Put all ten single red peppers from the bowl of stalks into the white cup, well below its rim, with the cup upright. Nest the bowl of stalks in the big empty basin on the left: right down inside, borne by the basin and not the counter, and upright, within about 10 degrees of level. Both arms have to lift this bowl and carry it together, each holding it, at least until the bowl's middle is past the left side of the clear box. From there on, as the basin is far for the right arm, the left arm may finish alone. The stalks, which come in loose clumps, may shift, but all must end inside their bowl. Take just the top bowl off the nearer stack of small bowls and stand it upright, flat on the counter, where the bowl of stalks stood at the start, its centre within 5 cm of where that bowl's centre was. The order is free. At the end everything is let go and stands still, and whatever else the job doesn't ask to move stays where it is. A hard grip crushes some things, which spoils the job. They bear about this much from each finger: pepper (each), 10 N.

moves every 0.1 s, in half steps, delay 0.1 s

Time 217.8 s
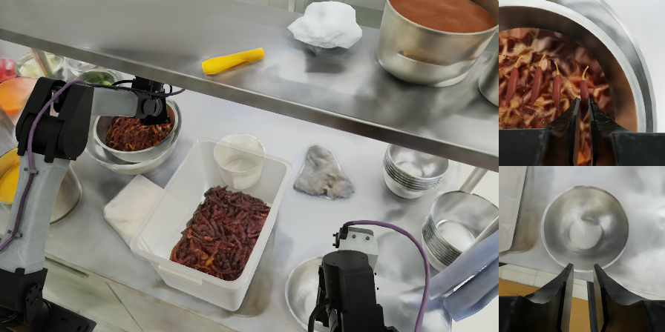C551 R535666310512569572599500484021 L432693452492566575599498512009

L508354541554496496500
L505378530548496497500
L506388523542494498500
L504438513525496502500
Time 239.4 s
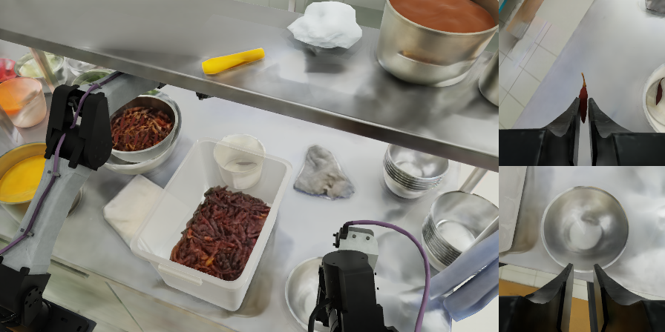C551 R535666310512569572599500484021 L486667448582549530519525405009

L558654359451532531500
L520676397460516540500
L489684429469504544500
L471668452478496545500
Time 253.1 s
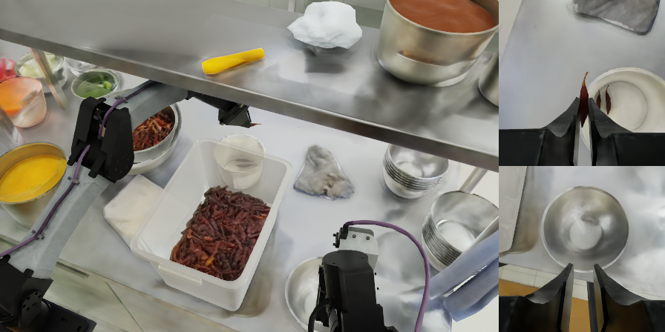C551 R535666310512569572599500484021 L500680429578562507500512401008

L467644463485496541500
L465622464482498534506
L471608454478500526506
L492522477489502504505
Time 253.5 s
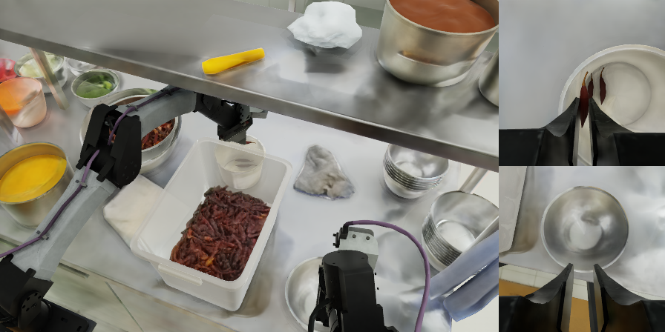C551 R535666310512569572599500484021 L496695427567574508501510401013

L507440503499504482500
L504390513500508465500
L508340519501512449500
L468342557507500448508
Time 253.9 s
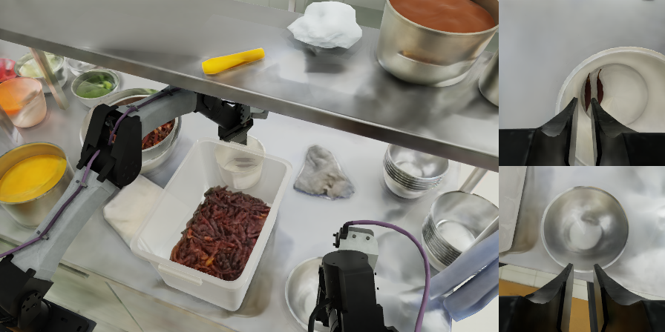C551 R535666310512569572599500484021 L497690427571570508500511401014

L423374591512488455508
L382428625518468466506
L362466647524454473500
L359478641526442475500
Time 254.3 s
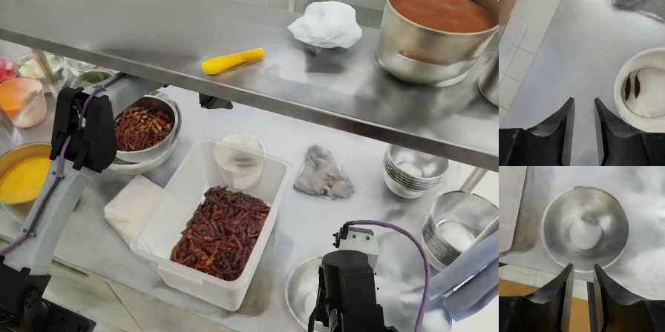C551 R535666310512569572599500484021 L484670444581553523513522403022

L361464639532436476500
L348450623526420475500
L332436614519406472500
L301462579493386471500
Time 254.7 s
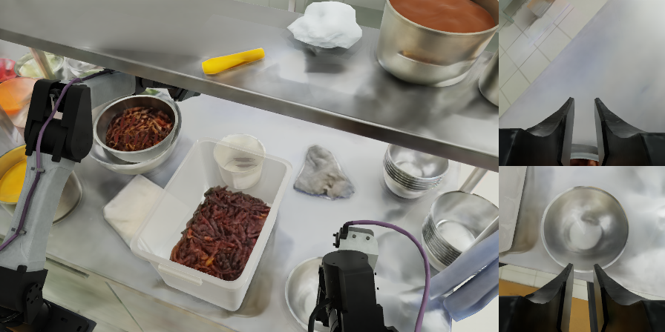C551 R535666310512569572599500484021 L460673462571545554546528416022

L275494549468372471500
L279520512456372469500
L292536485452376472500
L351600440438408485500
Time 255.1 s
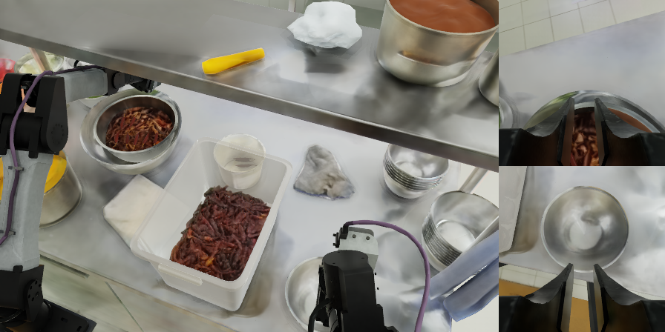C551 R535666310512569572599500484021 L428672469536547581587513453022

L404658406426436495500
L450644414436464497500
L473614432453478498500
L485590452467486498500
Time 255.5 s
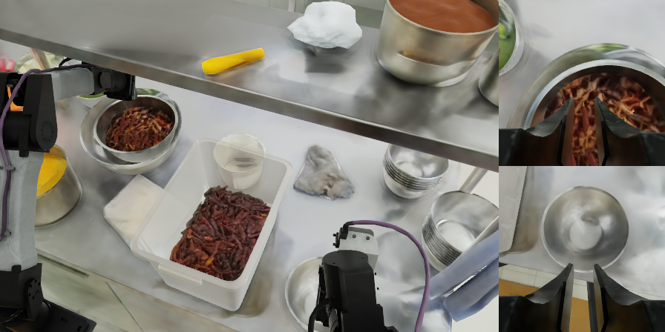C551 R535666310512569572599500484021 L413681462513564576598503481022

L487578464475490498500
L490574469478492500500
L490574469478494500500
L493568473480496500500
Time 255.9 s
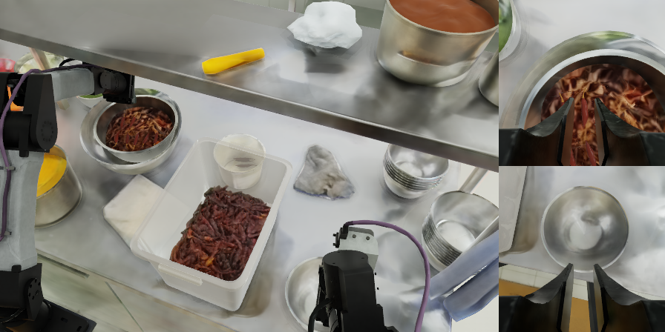C551 R535666310512569572599500484021 L412684460511568573599501484022

L494552479486496501500
L498524488494498499500
hold
L501490506
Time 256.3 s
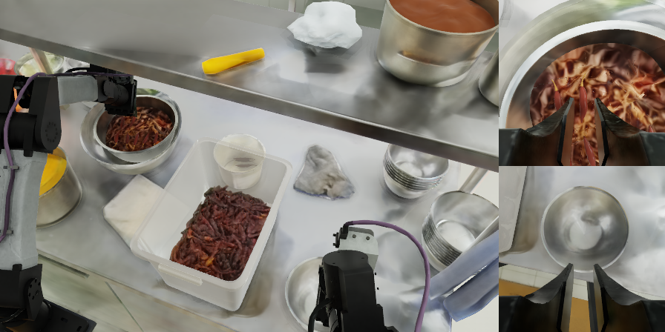C551 R535666310512569572599500484021 L411693456510574567599500486022

L501490508
L501490508
L501490506
L501490506
L501490506
L501490506
L503490506
L503490506
L501492506
L501492504
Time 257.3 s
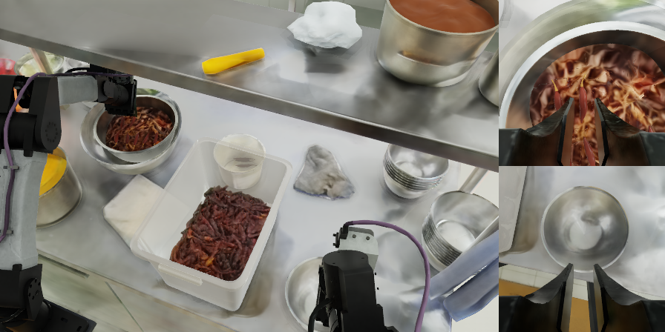C551 R535666310512569572599500484021 L412693456510573567599500486022

L501494504
L500494502
L500494502
L500496502
L500512498498498500500
L497526494494496501500
L494536491492496501500
L494546489490494502500
L494546489490494502500
L494544489490494502500
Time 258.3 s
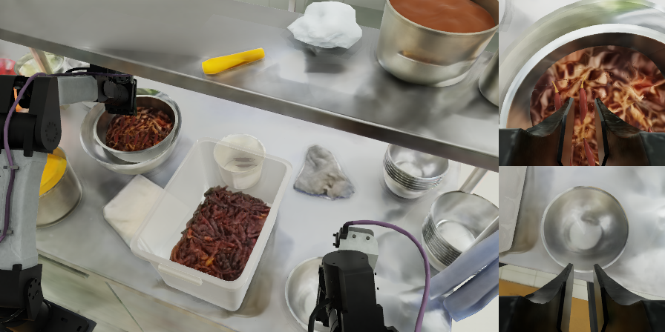C551 R535666310512569572599500484021 L411693456510573568599500486022

L492542491492494501500
L494538491492496501500
L494536491492496501500
L494536491492496501500
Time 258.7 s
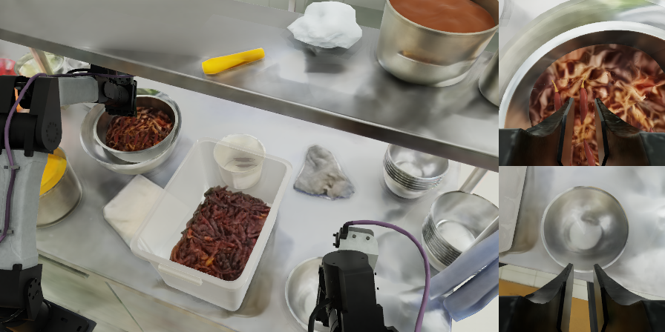C551 R535666310512569572599500484021 L411694456509574567599500487022

L495532493494496501500
L497518496
hold
hold
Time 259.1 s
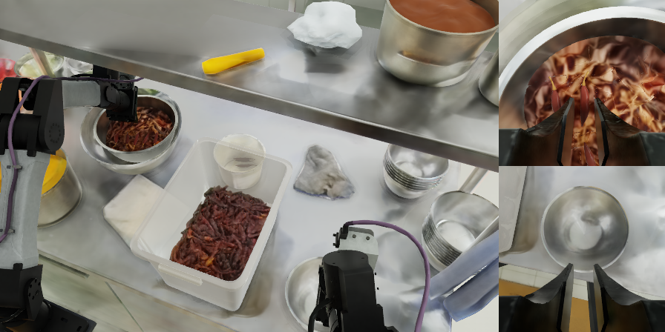C551 R535666310512569572599500484021 L411698455508576565599500488022

hold
L498498500500500500486
L500498500500500500486
L500498500500502500491
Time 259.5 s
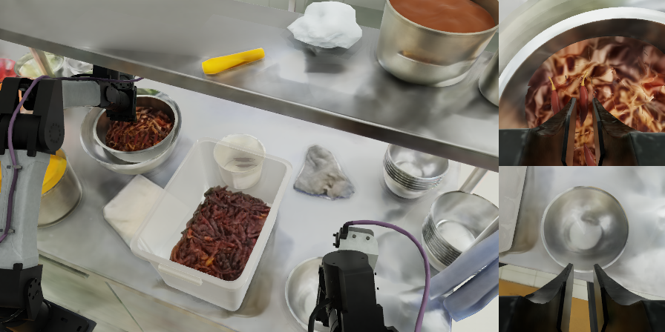C551 R535666310512569572599500484021 L411698455507576565599500489013

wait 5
L503442514510502500500
L505384526520502498500
L505356540534502498500
L505330550548502495500
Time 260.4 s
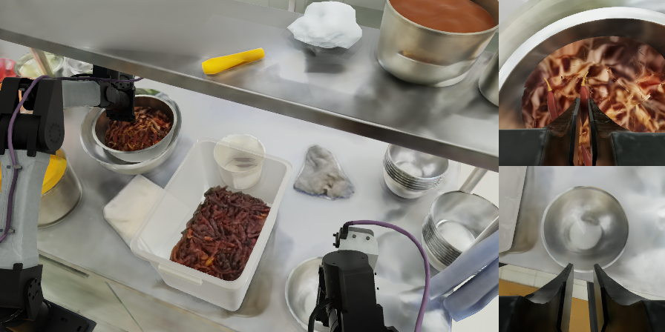C551 R535666310512569572599500484021 L411696455508575566599500489008

L505330548554502494500
L505352538554502494500
L505386526546502496500
L504406520540500497500
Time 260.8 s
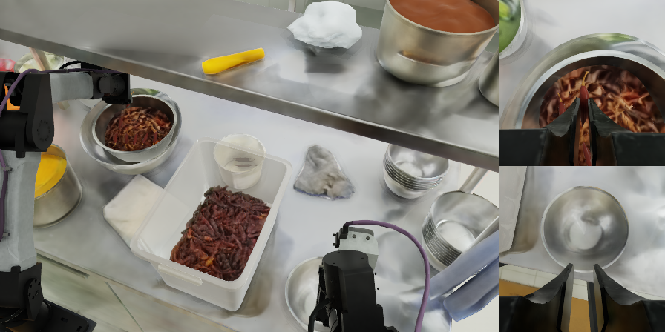C551 R535666310512569572599500484021 L411681460509562578599500489008

L503462506522500498500
L501506494504502499500
L501500496
L502492500
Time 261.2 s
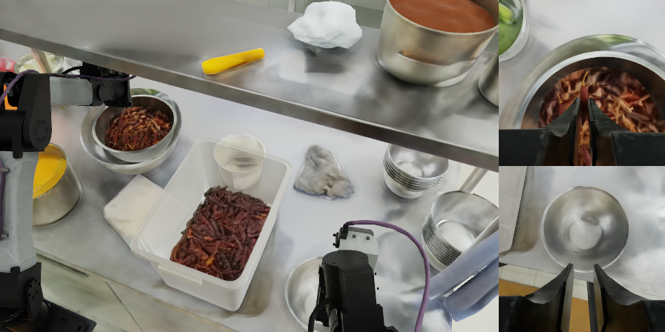C551 R535666310512569572599500484021 L411682459509559580599500489008

L502492500
L502492500
L502492500
L502492500
L504492499
L502492500
L502490502
L503486504
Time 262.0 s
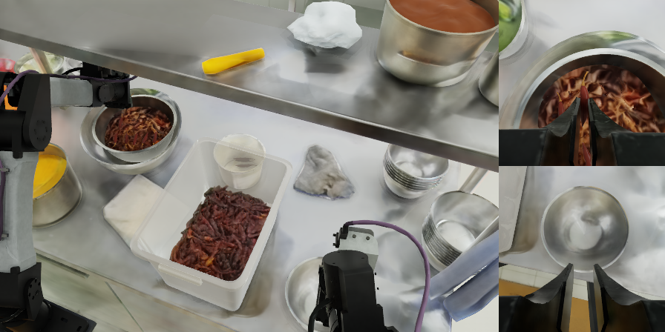C551 R535666310512569572599500484021 L411683458509559580599500489008

L503486504
L503488504
L502488502
L503486504
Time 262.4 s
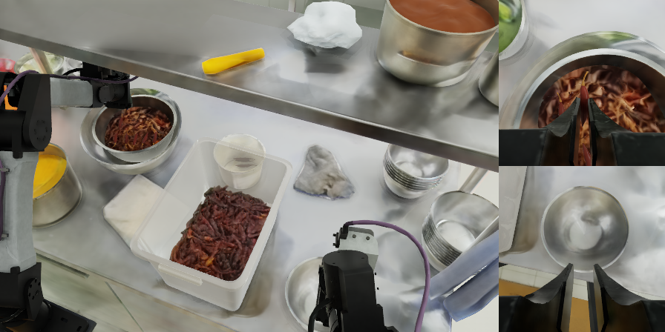C551 R535666310512569572599500484021 L411683459509559581599501489008

L502488502
L502488502
L502488502
L500490502
L500490502
L500490502
L500492502
L500494500
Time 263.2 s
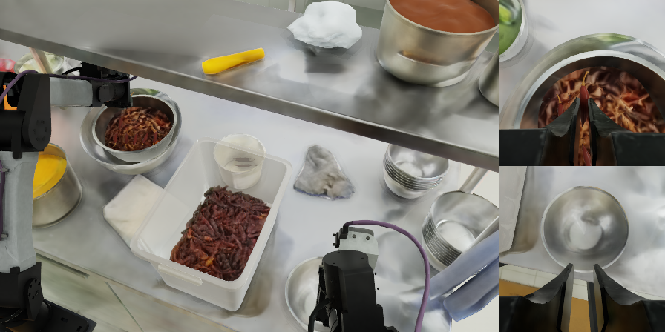C551 R535666310512569572599500484021 L411682459509558581599500488008

hold
hold
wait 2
L522478520513512502500
L542452541525524504500
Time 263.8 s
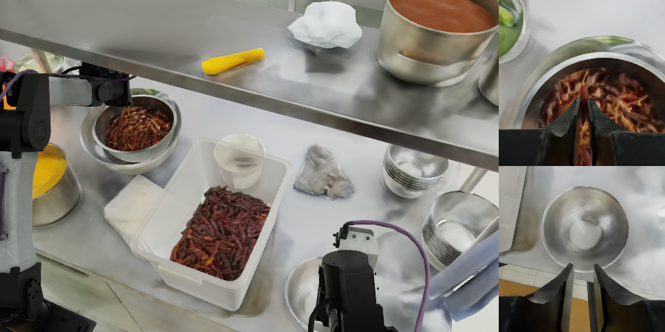C551 R535666310512569572599500484021 L411681459510557581599500488008

L590450547532552510500
L633456547538576518500
L674478531535596522500
L697516509527606526500
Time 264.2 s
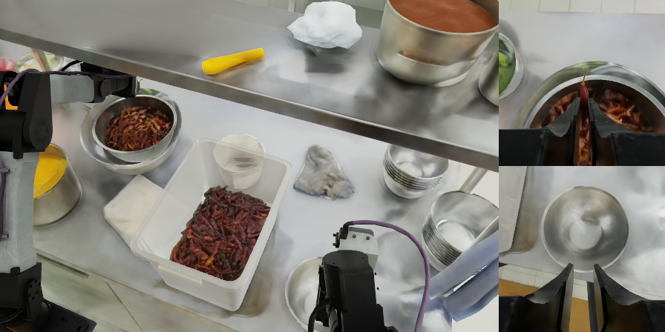C551 R535666310512569572599500484021 L425669466531544585592511461008

L691554488519602525500
L677574476513596524500
L659578457502588522500
L650574444495582519500
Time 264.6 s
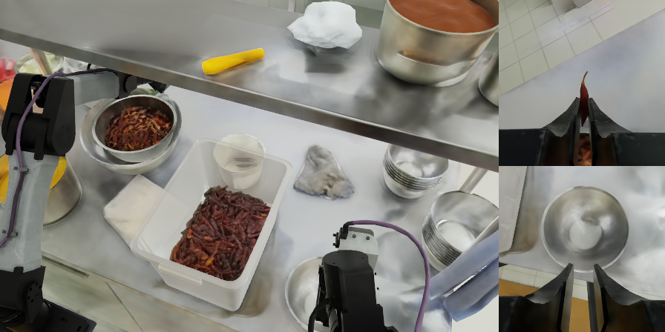C551 R535666310512569572599500484021 L450668466561537570566526429008

L637576416480574516500
L629584393466568516500
L618594369453562519500
L610598354447558520500
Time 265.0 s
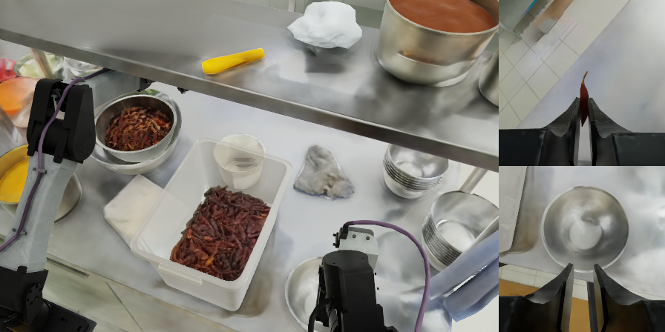C551 R535666310512569572599500484021 L472665459579540546535531412008

L612606333443556521500
L616610320443552523500
L587640342448538530500
L556666370454522539500
